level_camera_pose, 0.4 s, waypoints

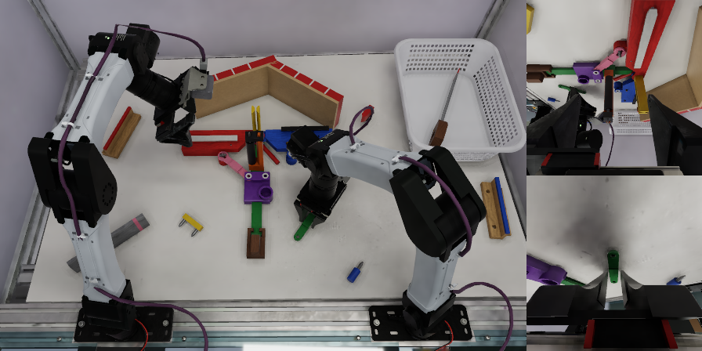R 78 913 405, -1 100 1, 82 1 -57, 26. L -182 756 563, 64 77 0, 1 0 100, 87. Camera 929, -3 87 50, 100 3 0
R519728351499600501582501443026 L455689391564577500501500600087

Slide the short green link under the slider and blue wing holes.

R519724353499600500581500441000 L455689391564577500501500600088
